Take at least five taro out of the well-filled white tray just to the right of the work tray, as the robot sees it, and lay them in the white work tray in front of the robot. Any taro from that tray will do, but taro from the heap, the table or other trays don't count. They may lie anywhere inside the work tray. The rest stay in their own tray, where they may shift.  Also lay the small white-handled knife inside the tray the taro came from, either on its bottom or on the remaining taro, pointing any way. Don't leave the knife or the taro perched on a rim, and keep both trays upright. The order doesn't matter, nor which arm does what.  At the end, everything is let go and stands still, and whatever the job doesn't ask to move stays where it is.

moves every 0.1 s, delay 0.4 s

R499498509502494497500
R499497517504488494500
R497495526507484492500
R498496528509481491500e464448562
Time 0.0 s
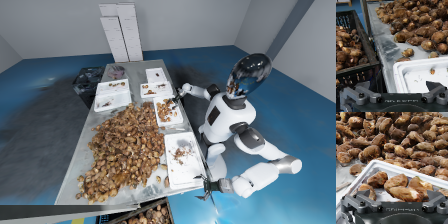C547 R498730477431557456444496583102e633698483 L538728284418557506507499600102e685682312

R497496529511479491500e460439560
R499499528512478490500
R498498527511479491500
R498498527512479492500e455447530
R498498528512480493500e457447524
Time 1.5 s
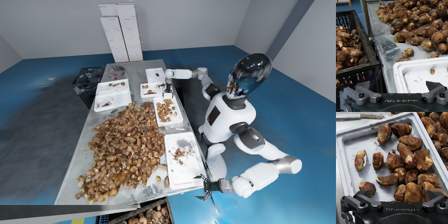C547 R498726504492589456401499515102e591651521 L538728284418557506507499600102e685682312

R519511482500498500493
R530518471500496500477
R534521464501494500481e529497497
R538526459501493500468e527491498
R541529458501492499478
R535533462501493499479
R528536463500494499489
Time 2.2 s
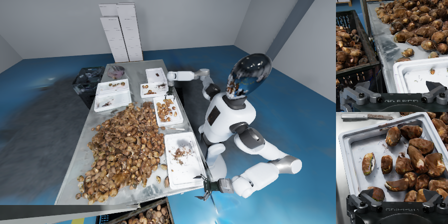C547 R505731496493590456401498512086e598653521 L538728284418557506507499600102e685682312

R517538471500497499494e492490503
R509538478e482489504
R505529485
R505521489
R502511495500500499460
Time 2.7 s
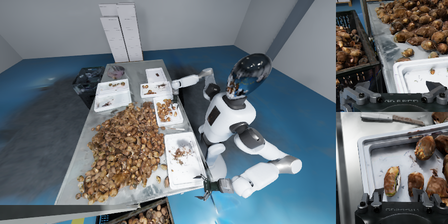C547 R519747478497590457400497502052e606650520 L538728284418557506507499600102e685682312

R503505498500500499460
R501501500500500499460
R501501500500500499462
R501501500500500500462
R501501500500500500462
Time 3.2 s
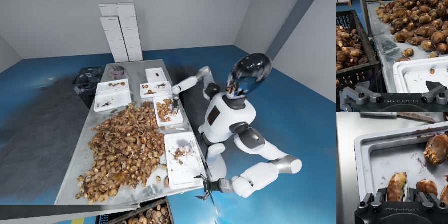C547 R521757472498590457400498501040e600647521 L538728284418557506507499600102e685682312

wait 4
R501484499
R501467499
R497453484500495502490
R497448469500490502490
R500463448499486502490
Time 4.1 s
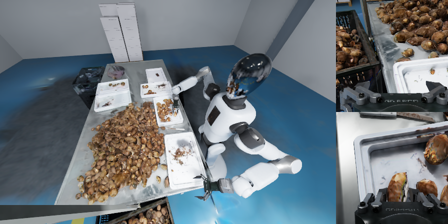C547 R522757472499590457400499501039e600647521 L538728284418557506507499600102e685682312

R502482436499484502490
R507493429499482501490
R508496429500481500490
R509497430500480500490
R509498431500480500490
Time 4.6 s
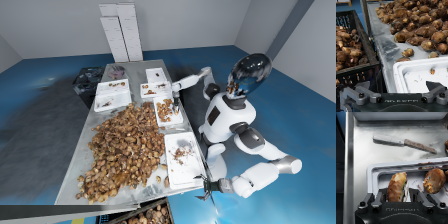C547 R523739458505590457401499488039e599647521 L538728284418557506507499600102e685682312

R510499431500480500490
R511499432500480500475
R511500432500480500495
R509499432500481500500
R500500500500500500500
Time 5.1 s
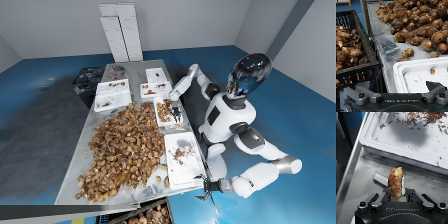C547 R526738423518590461410499457016e566640519 L538728284418557506507499600102e685682312

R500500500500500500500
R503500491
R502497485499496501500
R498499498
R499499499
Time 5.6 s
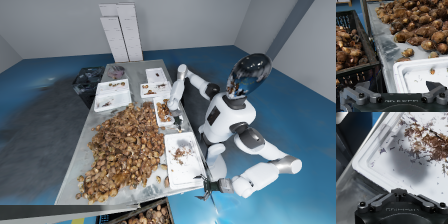C547 R530739402526590466421500439000e537634505 L538728284418557506507499600102e685682312

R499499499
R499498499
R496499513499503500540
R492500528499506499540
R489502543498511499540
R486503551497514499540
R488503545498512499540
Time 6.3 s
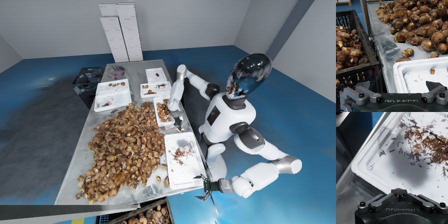C547 R531738400527590466422499438004e537634505 L538728284418557506507499600102e685682312

R489502535499509500528
R494500518499504500512
R497500507
R499500501
hold
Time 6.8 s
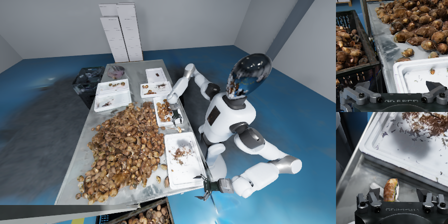C547 R526739420522588458413499452073e559638517 L538728284418557506507499600102e685682312

hold
R504508501501506500482
R509516502501512501482
R515522499501515500481
R514523496502515499490
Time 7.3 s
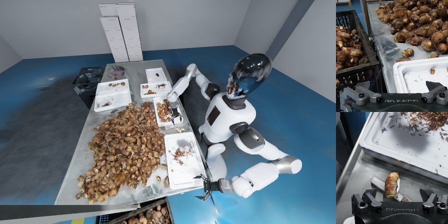C547 R525739423521588457411499454080e564639519 L538728284418557506507499600102e685682312

R512522493501508499495
R510522490
R507521489
R505521491
R504519493
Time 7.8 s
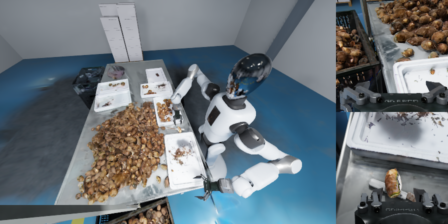C547 R527748423510589456404498474056e568640520 L538728284418557506507499600102e685682312

R505517493
R504510496500500499460
R503504499500500499460
R500501500500501500460
R501501500500500500463
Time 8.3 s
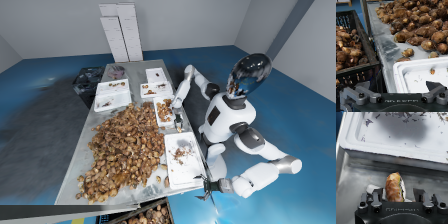C547 R529758418510589456403498474056e559640517 L538728284418557506507499600102e685682312

R502500500500500500463
R502500500500500500463
Re497497499
hold
hold
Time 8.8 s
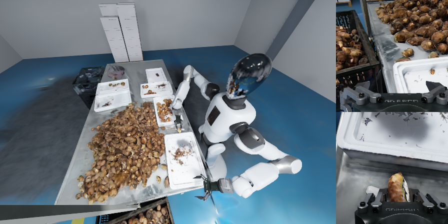C547 R529759418510589456403498475039e557640516 L538728284418557506507499600102e685682312

hold
hold
R500486500
R500472500
R496455494499495501490
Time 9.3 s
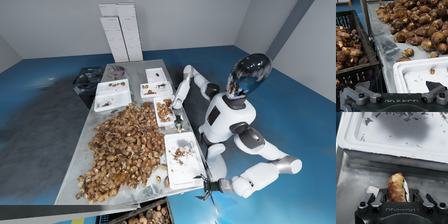C547 R530759418510589456403498475039e557639516 L538728284418557506507499600102e685682312

R495444491499489502490
R495456470499484503490
R498473452499482503490
R504488442500479502490
R504496441500478501490
R503509445500479501490
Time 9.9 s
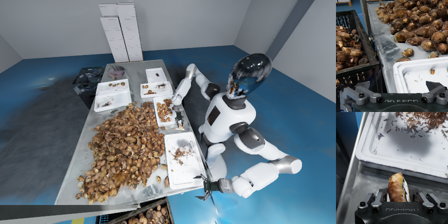C547 R532743415516589458406500465039e559638516 L538728284418557506507499600102e685682312

R501518448500481501490
R501532468500487500490
R497541486500492501490
R497537499
R498526500
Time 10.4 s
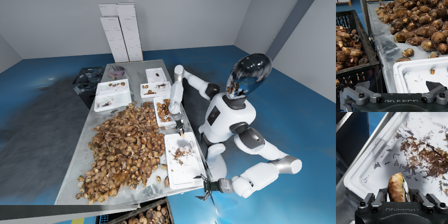C547 R535740388529589465425499434039e526632495 L538728284418557506507499600102e685682312

R497512500500501500522
R497504500500501500522e497495495
R497500500500500500519e498493496
R496499501500500501506
R496500500
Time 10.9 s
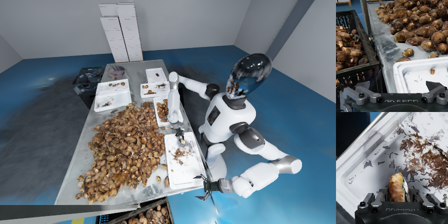C547 R535755382532589469432499427039e514638481 L538728284418557506507499600102e685682312

R496500500
R497500500
hold
hold
hold
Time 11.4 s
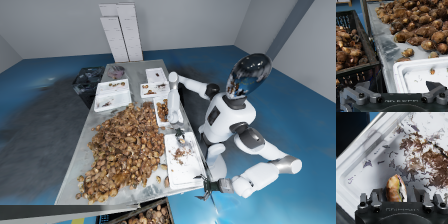C547 R535756382532589468432499427059e514637481 L538728284418557506507499600102e685682312

hold
R494484505
R489469511
R478458521501500502500
R473454529502500503500
R465467539502501504505
R462482547503501505505
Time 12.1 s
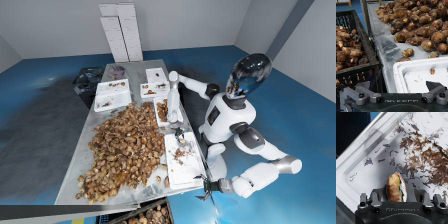C547 R533752384532589469432499427059e516635483 L538728284418557506507499600102e685682312

R460495555505502505508
R459498555505502506506
R460500555505502506508
R461500554505502505506
R460500555505502505507
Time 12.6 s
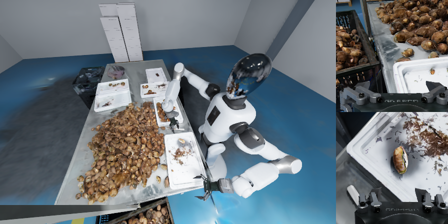C547 R518737403527593474433499426064e528625496 L538728284418557506507499600102e685682312

R460500556505502505505
R461500555504502505506
R461501554504501504500
R469501544503502503500
R475501535502502502500
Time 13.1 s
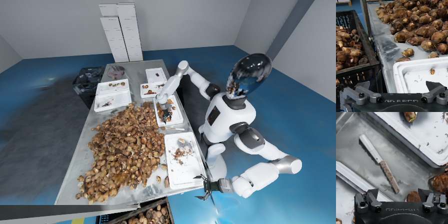C547 R499737431518597482432499427075e538624504 L538728284418557506507499600102e685682312

R488501519
R496501508
R502501501
R502501501
R502501501
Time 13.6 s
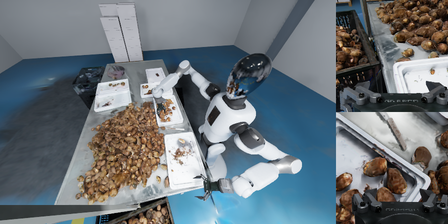C547 R483737452512598487431498427079e542625507 L538728284418557506507499600102e685682312

hold
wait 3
R502511497500500500489
R503521495500500500489
R506532494500500500491
R506536494
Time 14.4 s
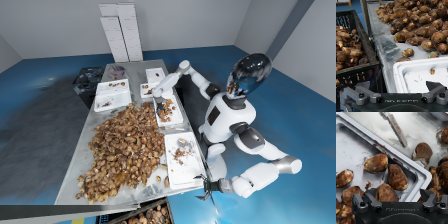C547 R483738453512598487431499428079e541626507 L538728284418557506507499600102e685682312

R507535495
R505531497
R502523498
R501517499
R499508500501500500460
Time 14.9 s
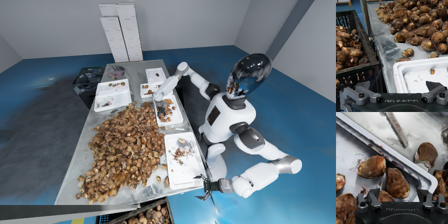C547 R485750451511598486431498428068e538628505 L538728284418557506507499600102e685682312

R499502501501500500460
R498499500500500500460
R498499500500500500460
R498500500500500500460
R498500500500500500460
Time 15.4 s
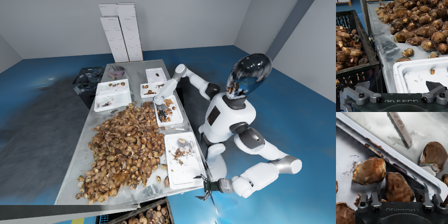C547 R486759450512598487431499428055e534631503 L538728284418557506507499600102e685682312

hold
hold
hold
hold
R500483500
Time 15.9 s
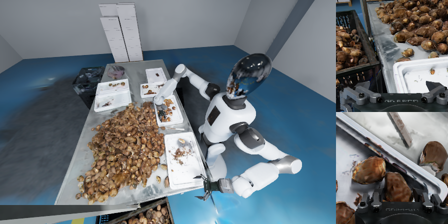C547 R486759450512598487431499428053e534630503 L538728284418557506507499600102e685682312

R500467499
R502452486499497501490
R506446474499494501490
R513462454499491501490
R519481440499489501490
R527494434499487500490
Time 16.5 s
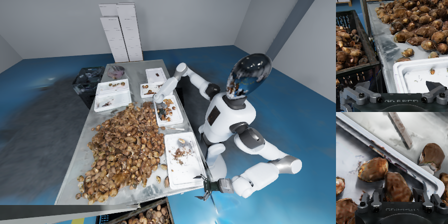C547 R487751450513598488431500427053e536628504 L538728284418557506507499600102e685682312

R526498434499487500490
R527500435500487500490
R527500435500487500490
R527500435500487500490
R526500435500488500490
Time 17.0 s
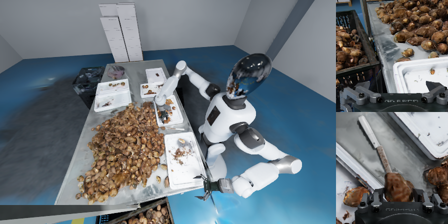C547 R494739425514598489444499417053e530622497 L538728284418557506507499600102e685682312

R525506436500489500490
R524513438499489500490e471514445
R516532459499492499490e478525458
R509547477500495500490
R504543494
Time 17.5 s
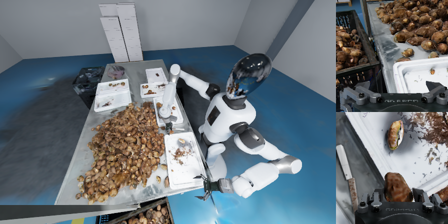C547 R506739393515599493461499408053e514621475 L538728284418557506507499600102e685682312

R503530499
R499514501500500500522
R500505501500500500522
R500501500500500500519
R499500500500500500506
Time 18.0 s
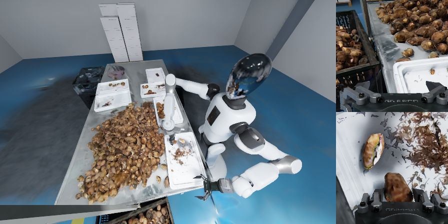C547 R512755378516599494471499404053e504630457 L538728284418557506507499600102e685682312

hold
hold
hold
hold
hold
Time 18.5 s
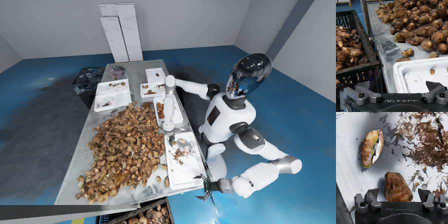C547 R512758378516598494471499404073e504631458 L538728284418557506507499600102e685682312

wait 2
R498485501
R496470502
R491458515498507499500
R490457529498513497500
R490472544497520496500
R493486549496523496500
R497497554497525495500
R498499550497524495500
R498499546496524495500
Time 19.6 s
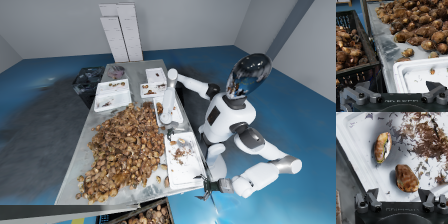C547 R509743387519598491459499409073e511625470 L538728284418557506507499600102e685682312

R497499545495525496500
R497500545495525497500
R497500544494525497500
R497500544494525497500
R496500545494525497500
